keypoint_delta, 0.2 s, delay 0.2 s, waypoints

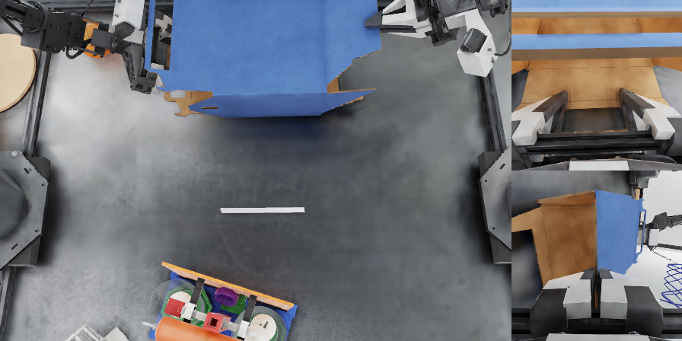R 167 608 426, -85 52 2, -52 -85 2, 2. L -138 765 460, 89 46 -1, -1 0 -100, 70. Camera 781, -2 95 30, 100 2 0

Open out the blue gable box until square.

R499501509500499499504507499 L499501499498505495499503504
